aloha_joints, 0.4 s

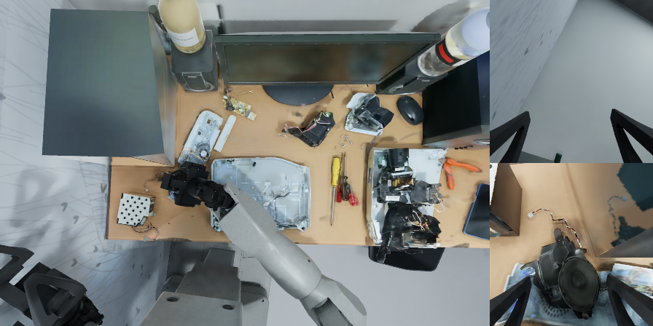R joints -10 -23 52 103 8 -39 41, 380 139 29, 10 68 -73, 99 -12 2, 84. L joints -50 -7 -2 -159 22 -26 11, 257 231 556, 68 11 73, -19 -93 31, 90. Camera 411 -58 957, 5 1 -100, 13 -99 0
[-0.871, -0.123, -0.033, -2.779, 0.383, -0.446, 0.188, 1.00, -0.176, -0.399, 0.911, 1.796, 0.136, -0.689, 0.710, 0.93]

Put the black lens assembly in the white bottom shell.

[-0.871, -0.123, -0.033, -2.779, 0.383, -0.446, 0.188, 0.99, -0.177, -0.398, 0.913, 1.795, 0.135, -0.696, 0.715, 0.92]
